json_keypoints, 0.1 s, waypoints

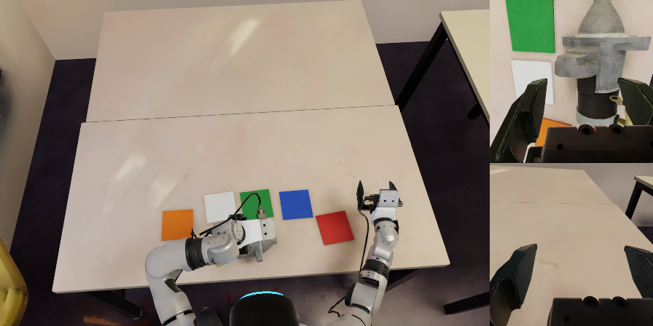R 429 -362 101, 99 -9 -11, -8 -100 3, 82. L 290 28 135, 32 -19 -93, -95 -10 -31, 65. Camera -18 41 1085, 48 -2 -88, -5 -100 0
{"right": {"points": [310.2, -351.2, 114.2, 433.4, -310.9, 99.9, 424.8, -412.3, 102.9]}, "left": {"points": [251.3, 51.8, 246.5, 249.1, 24.3, 122.1, 330.0, 32.4, 148.2]}}

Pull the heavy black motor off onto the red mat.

{"right": {"points": [310.2, -351.2, 114.2, 433.4, -310.9, 100.0, 424.8, -412.3, 102.9]}, "left": {"points": [268.0, 40.6, 219.4, 263.6, 17.6, 94.4, 344.0, 26.1, 118.4]}}
